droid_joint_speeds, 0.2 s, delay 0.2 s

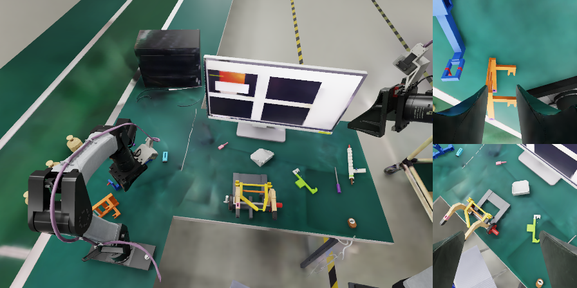R joints 24 98 137 -72 -26 -1, 319 -196 443, 52 70 -49, 71 -67 -22, 87. L joints 7 81 57 -65 -2 38, 199 469 106, 1 3 -100, -53 -85 -3, 32. Camera -141 80 869, 60 11 -79, 18 -98 0

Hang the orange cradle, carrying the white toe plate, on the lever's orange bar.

[-0.04, -0.01, 0.24, -0.19, -0.03, 0.02, 0.00, 0.06, 0.15, 0.09, -0.20, -0.16, 0.07, 0.63]
